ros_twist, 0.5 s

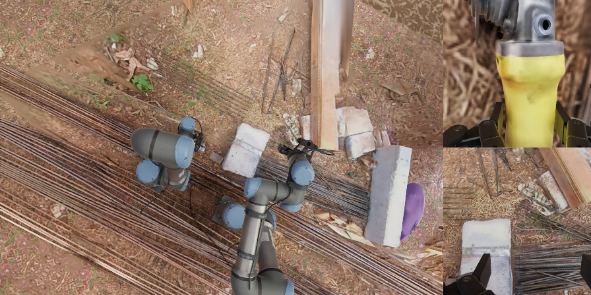R 377 -314 527, 48 -2 -88, 0 -100 2, 88. L 255 183 30, -17 -2 -99, -98 -12 17, 52. Camera 0 1 1686, 20 -2 -98, 45 -89 11

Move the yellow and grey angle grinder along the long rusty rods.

right_twist: {linear: {x: 0.000, y: 0.000, z: 0.000}, angular: {x: 0.00, y: 0.00, z: 0.00}}
right_gripper: {position: 0.088}
left_twist: {linear: {x: -0.001, y: 0.001, z: 0.043}, angular: {x: 0.00, y: 0.00, z: 0.00}}
left_gripper: {position: 0.011}
